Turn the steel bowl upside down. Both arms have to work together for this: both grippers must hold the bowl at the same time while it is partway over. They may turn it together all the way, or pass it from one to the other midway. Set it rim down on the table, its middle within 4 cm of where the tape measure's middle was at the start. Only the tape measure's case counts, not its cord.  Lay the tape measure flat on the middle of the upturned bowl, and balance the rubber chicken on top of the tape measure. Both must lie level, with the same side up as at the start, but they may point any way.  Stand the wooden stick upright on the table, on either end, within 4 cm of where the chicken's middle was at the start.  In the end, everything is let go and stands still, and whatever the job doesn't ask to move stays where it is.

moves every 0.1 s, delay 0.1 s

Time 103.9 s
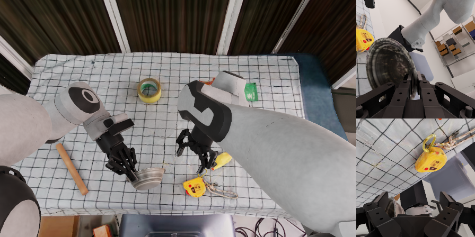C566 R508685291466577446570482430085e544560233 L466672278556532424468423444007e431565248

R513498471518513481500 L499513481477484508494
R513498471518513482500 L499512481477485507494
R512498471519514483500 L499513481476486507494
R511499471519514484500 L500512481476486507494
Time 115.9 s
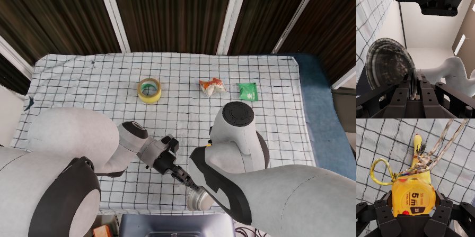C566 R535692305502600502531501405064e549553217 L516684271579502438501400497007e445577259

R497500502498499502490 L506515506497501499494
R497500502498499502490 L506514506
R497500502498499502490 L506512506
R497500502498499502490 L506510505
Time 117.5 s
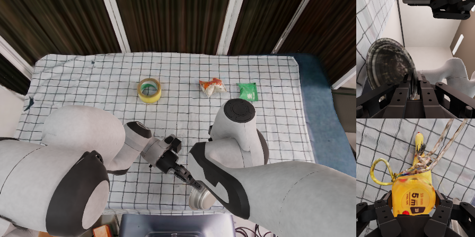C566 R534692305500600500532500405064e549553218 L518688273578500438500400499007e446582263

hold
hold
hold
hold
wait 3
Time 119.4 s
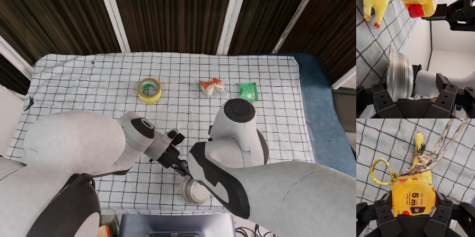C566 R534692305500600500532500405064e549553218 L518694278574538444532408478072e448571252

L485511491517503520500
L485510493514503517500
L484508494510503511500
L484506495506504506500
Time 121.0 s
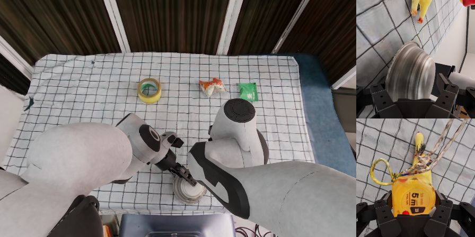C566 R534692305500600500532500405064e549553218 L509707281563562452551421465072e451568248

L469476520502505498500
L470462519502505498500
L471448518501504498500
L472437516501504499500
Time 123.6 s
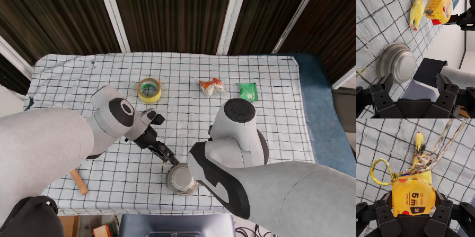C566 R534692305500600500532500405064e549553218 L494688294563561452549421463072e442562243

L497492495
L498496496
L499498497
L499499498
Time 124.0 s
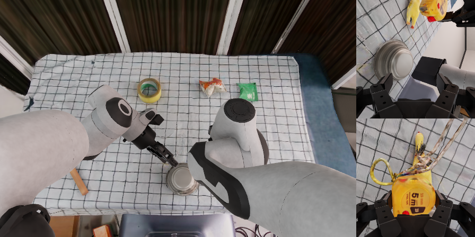C566 R534692305500600500532500405064e549553218 L493686293562561452548421462072e441561241

L499499498
L499499498
L498503499501501502460
L496506501502501503460
L492514504505500507460
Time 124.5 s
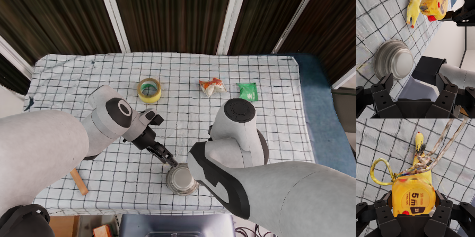C566 R534692305500600500532500405064e549553218 L493686293562562452548421462063e441561241

L489522507507498510460
L487529508509498512461
L488532508509498513470
L491533506507498511485
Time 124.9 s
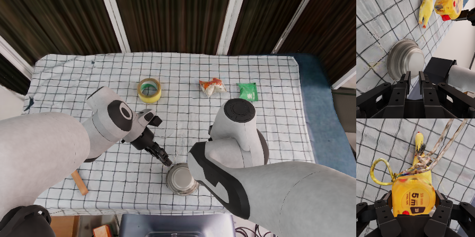C566 R534692305500600500532500405064e549553218 L490692295558569457555428458008e441561241

L494534504505499509500
L497537503503499506500
L500540502501500504500
L505539501
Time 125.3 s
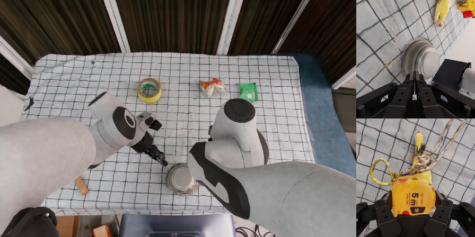C566 R534692305500600500532500405064e549553218 L487700295553576462561435455001e443562242

L510537500
L517529499
L523521499
L527514498
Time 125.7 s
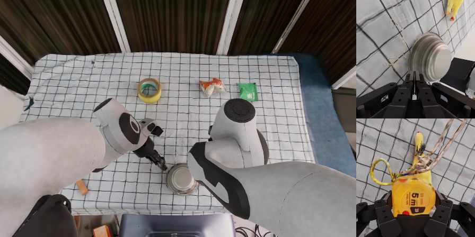C566 R534692305500600500532500405064e549553218 L487707292550576460562436455001e445564245

L528511496503499498499
L527510494503499499499
L526510492
L524509490
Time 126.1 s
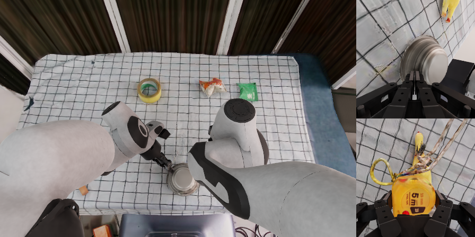C566 R534692305500600500532500405064e549553218 L493707291551576460561436454001e447565245

L524510488
L521510488
L517510489
L508505494
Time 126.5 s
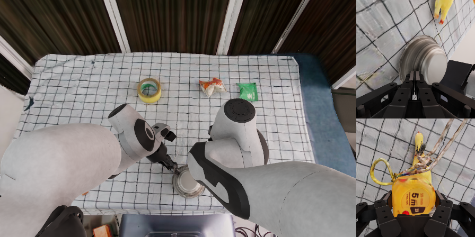C566 R534692305500600500532500405064e549553218 L498707289551576460560435453001e448565244

L500500500500500500499
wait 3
R497501496 L497496502
R495501492 L494492504
R487501480 L486482509
R480501470 L479473513499499501499
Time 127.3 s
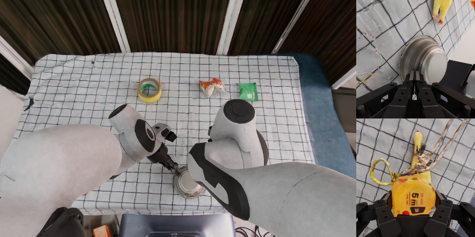C566 R533692303500600499532499405064e549553217 L497706289551576460560435453001e447564243

R472501463 L471470515497496503499
R468501460502499500490 L467470516496494504499
R468501462 L467474514496493505499
R468501466 L464480512495491506499
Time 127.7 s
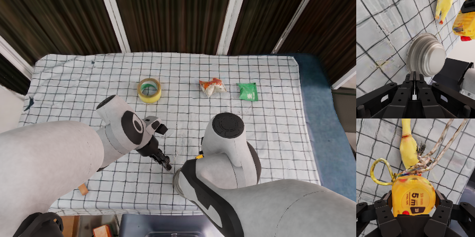C566 R525693292500600498532498405064e548551212 L488698294550577460564436457001e443561240

R468502470502499500490 L460485509493489508499
R470502474 L460489507493489509499
R473504481 L457490506492488510499
R477506486 L457491506492487510499
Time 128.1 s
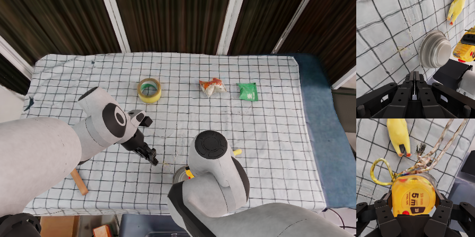C566 R517694284501600499533498406064e547550208 L477695297548579461573439467001e439559238

R481507490 L458491506492487510499
R487510495 L457491507492487510499
R491513499 L456492507493487510499
R494515501 L457492508493487510499
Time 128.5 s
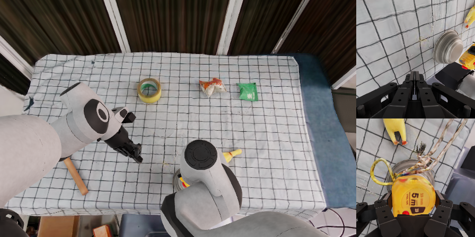C566 R512695280501600499533499406064e546550207 L463693298545581461582446482001e436558237

R495517503 L456492509493487510499
R495519504 L456492510493486510499
R495520505 L457493511493486510499
R495519506 L456494511493486510499
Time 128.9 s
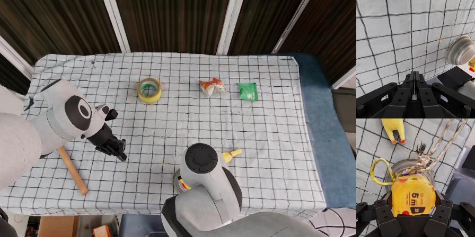C566 R512697280500600500533500406064e546551208 L448692300542582462589454498001e433558237

R496518506 L455495511493486510499
R496516506 L456496511493487510499
R496513507 L455498512493487511499
R496511507 L454500512493486511499
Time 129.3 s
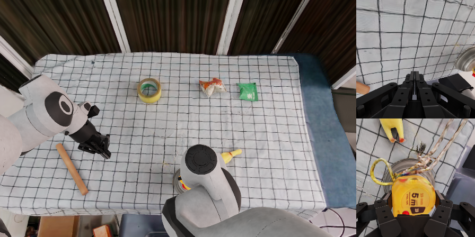C566 R512699279500600500533500405064e545551210 L434690302539584463592463514001e430558237

R496510507 L455502513493487511499
R496510507 L454504513493487511499
R496510507 L452506514492486511499
R496509506 L453508514492487511499
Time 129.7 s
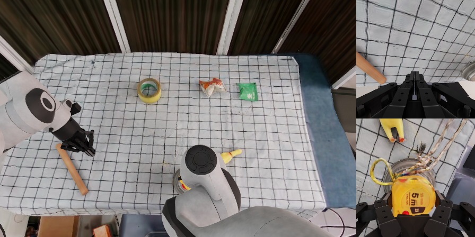C566 R512700280500600500532500405064e545551211 L419688304536586464592475531001e428558238

R497508506 L451509514492486511499
R497507507 L451510514493487511499
R497506507 L454510514493487511499
R497506507 L466509512494491508499
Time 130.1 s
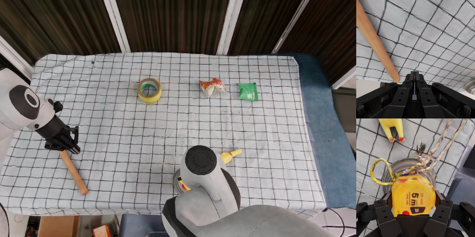C566 R512700279500600500532500405064e544552212 L405689306533588465588486546001e426560241

R497506507 L471508512495493507499
R497506507 L475508511495494506499
R497506507 L476508511495494506499
R497506506 L478507510495495506499
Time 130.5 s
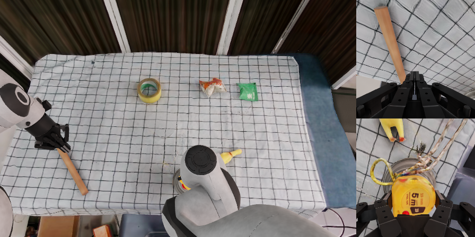C566 R512700280500600500532500405064e544552212 L399689307531588465584491553001e425562244

R498505504 L480507509496496505499
R499503502 L484507508496497504499
L486507508497498504499
L487507507497498504499
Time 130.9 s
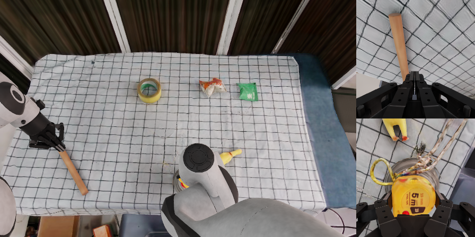C566 R511702281500600500533500406064e544552214 L393689308530589465582495558001e424563246

L487507508497498504499
L486507508497498504499
L488507508497499503499
L491507507497499503499
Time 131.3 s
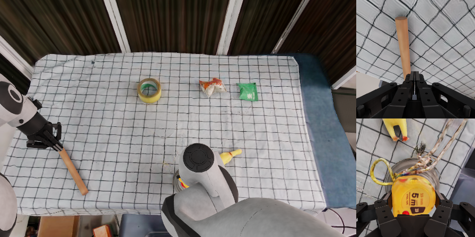C566 R511702281500600500533500406064e544552214 L391690309529589465580497560001e424564246

L493507506497500502499
L495506506497500502499
L496506506498501502499
L496506506498501502499
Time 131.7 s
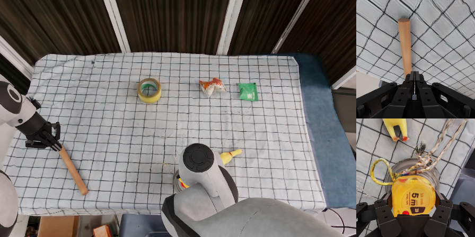C566 R511702281500600500533500406064e543552214 L390690309529589465580498561001e424564247

L496506506498501502499
L496506506498501502499
L496506506498501502499
L496506506498501502499
L496505506
L498504504
L499503503
hold
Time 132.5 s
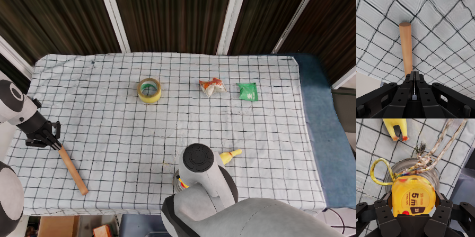C566 R511702281500600500533500406064e543552214 L389691310527589464580500560001e424566249

hold
L502499500
L502498500
L502499500
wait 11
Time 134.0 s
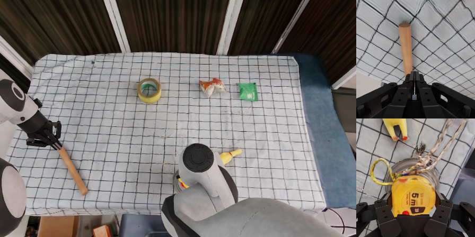C566 R511702281500600500533500406064e543552214 L389692310527589463580500560001e424566250

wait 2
R500500500500499500521 L497499500500500500540
R500500500500499500521 L494499500500500500540
R500500500500499500521 L490499500500500500540
R500500500500499500515 L487499499500500500540
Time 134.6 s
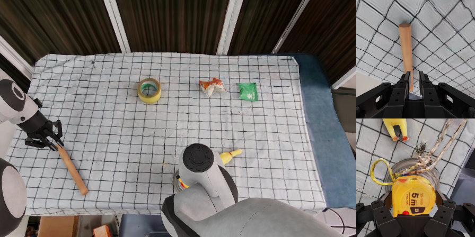C566 R511702281500600500533500406081e543552214 L389691310527589463580501560028e424566250

R500499500 L485500499500499499527
R500498500 L484500499500500499515
R501489501 L487501499
R503480501 L490502500
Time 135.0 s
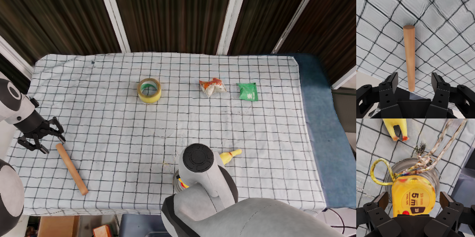C566 R511702281500600500533500406085e544552213 L386690310527589463579501561055e423566250

R511469506500498500500 L493503500
R519459510499496500500 L494504500
R519462510499497500500 L494504500
R527467515500496501500 L494504500
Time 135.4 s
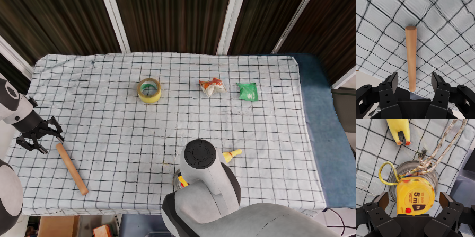C566 R513696283501600500535500406085e546551210 L386690310527589464579501561055e423566250

R532473518499495501500 L494504500
R537479519499495501500 L494504500
R540485523498494501500 L496503501
R541490525498494501500 L498501501
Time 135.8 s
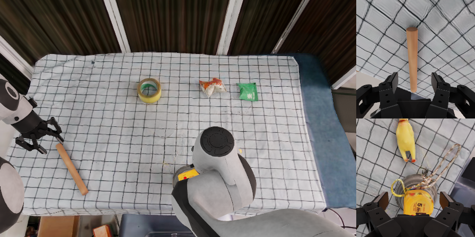C566 R522689288501600501539501408085e549550204 L385691310527589463580501560055e423567250

R539493525498494501500
R530496520498495500500 L502499501
R525501518498496500500 L502499501
R520505516498496500500 L502499501
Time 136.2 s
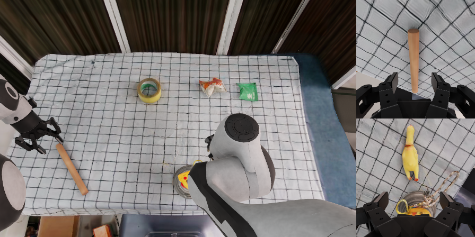C566 R533686295500600502543502410085e551550205 L384692310527589463580501559055e423567251

R519508516497496500500 L502499501
R518509516497496500500 L502499501
R516509515497496500500 L502499501
R513508513497497500500 L502499500
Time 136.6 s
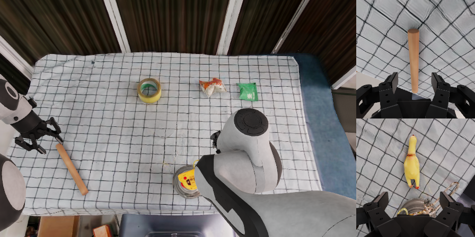C566 R538686298500600502545502411085e552550207 L384691310527589463580501559055e423567251

R511508512498497500500 L502499500
R510507511498498500500 L502499500
R510507510498498500500 L502499500
R511507511 L502499500
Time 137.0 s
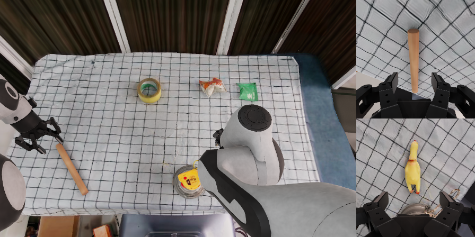C566 R540687300500600501547501412085e552551210 L384691310527589463581501559055e423567251

R510507510 L502499500
R508506509 L502499500
R506506507 L502499500
R504505506 L502499500
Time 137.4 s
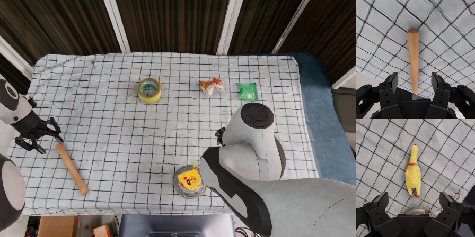C566 R542688301501600501547501412085e552551211 L384691310527589463581501559055e423567251

R504505505 L502499500
R504505505 L502499500
R504505505 L502499500
R504505505 L502499500
R504505505 L502499500
R503504505 L502499500
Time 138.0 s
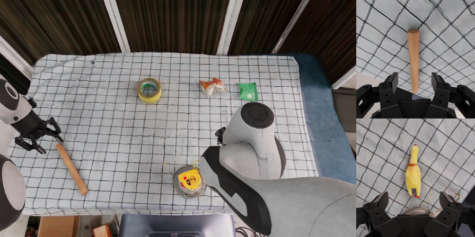C566 R543688301501600501548501412085e552551212 L384691310527589463581501559055e423567251

R501503504 L502499500
R499502502
R498500500
R498499499
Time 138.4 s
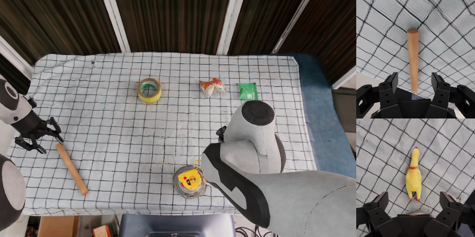C566 R544689303501600500548500412085e552552214 L384691310527589463580500560055e423567251

R498499499
R498498499
R498498499
R498499499
R498499499
R498499499
R498499499
R498499499
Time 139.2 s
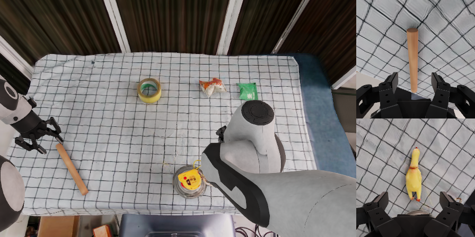C566 R544689303501600500548500413085e552552214 L385691310527589463580500560055e423567251

R498499499
R498499499
R498499499
R498499499
R499509499500499501481 L501510497
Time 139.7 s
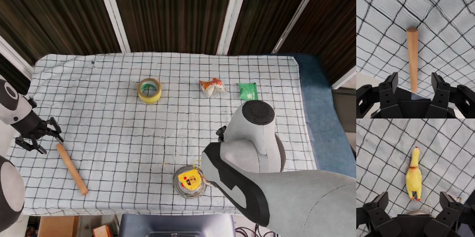C566 R544689303500600500548500412085e551552214 L385691310527589463580500560055e423567251

R499519499500499500481 L502519493
R500534500500499500483 L505532489
R501543501 L506539487
R501544502 L506539489
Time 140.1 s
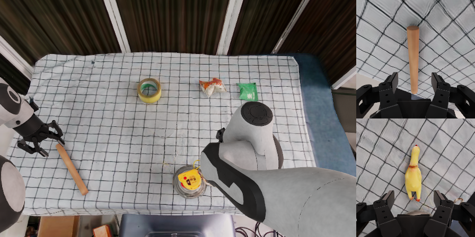C566 R543695302500600499549499413066e551553218 L386696307528589464580499560055e423567251

R501540501 L505537491
R501533502 L504533495
R500525504 L503530497
R500518505 L502526499
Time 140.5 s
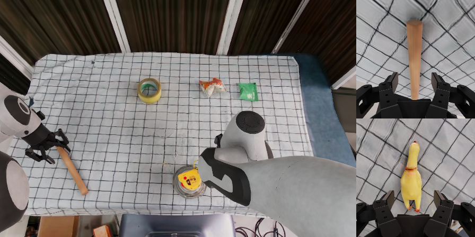C566 R543705301500600498549498413066e549556227 L388703303528589464580499560055e423568252

R500514505 L501523500
R500511505 L500521501
R499511504 L500520502
R499511504 L500520502
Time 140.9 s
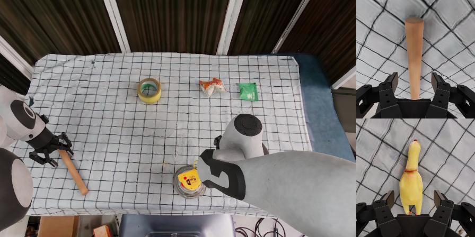C566 R544709302500600498549498413066e548558231 L389706302528589463580499560055e424569253

R499512504 L500521501
R500510504 L499519502
R500507504 L498517502
R500504505 L498514503
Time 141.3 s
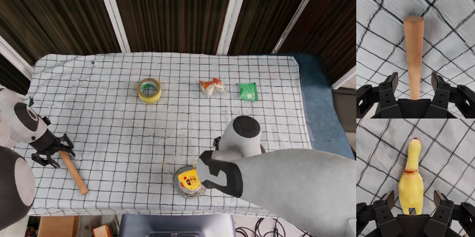C566 R543712302500600498549498413066e548559233 L390709301528589463580500560055e424570254

R500502505 L498513504
R500501505 L498512505
R500501504 L498512505
R500502503 L498512505
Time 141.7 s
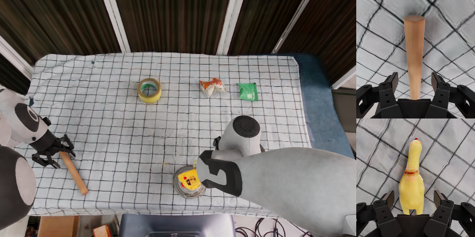C566 R543712302500600498549498413066e548560233 L390709301528589463580500560055e424570254

R500502502 L497512505
L497512505
L497511504
L497509504
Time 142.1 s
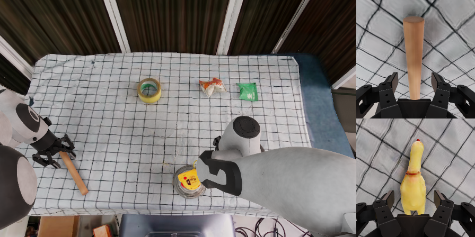C566 R543712303500600499549499413066e548560234 L390710301528589463580500560055e424570255

L497508504
L497506504
L497505504
L498503504
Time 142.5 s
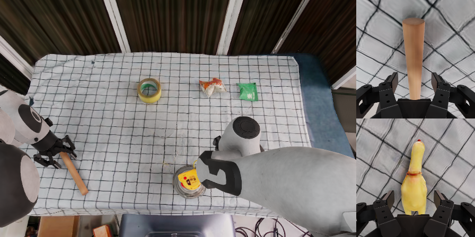C566 R543713303500600500549500413066e548560234 L390712301527589463580500560055e424571255

L498502504
L498501504
L498501504
L498501504
L498502504
L498502503
L498502503
L498502502
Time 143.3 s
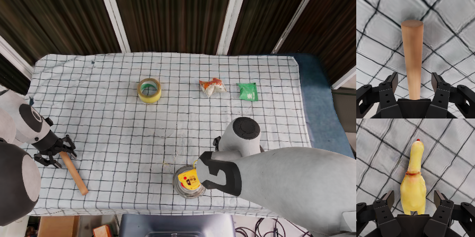C566 R543713303500600500549500413066e548560234 L390712301527589463580500559055e424571256

L498501502
L498501502
L498501502
R500499500500500500460 L498501502500499500460
R500499500500500500460 L498501502500499500460
R500499500500500500460 L498501502500499500460
R500499500500500500460 L498501501500499500462
